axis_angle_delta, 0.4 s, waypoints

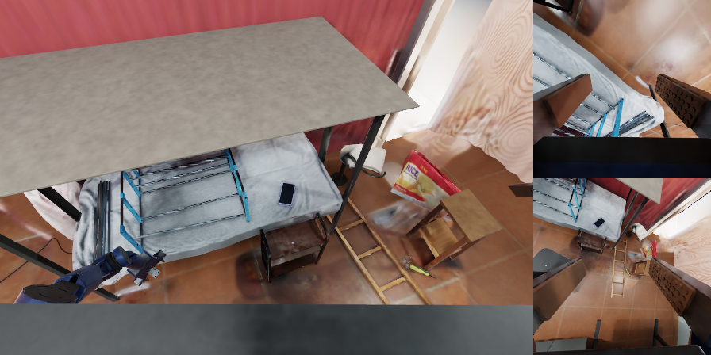R 285 -444 948, 54 0 -84, 47 -83 30, 75. L 360 459 234, 20 10 -97, -82 56 -11, 75. Base. Head 0 52. Camera 22 -1 1282, 61 0 -79, 0 -100 0

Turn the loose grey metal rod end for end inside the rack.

right position: 0.0 0.0 0.0; rotation: -0.72 -0.44 0.53 0.1
left position: 0.0 0.0 0.0; rotation: -0.93 -0.02 -0.36 0.3
base: 1.7 -1.1 -1.0
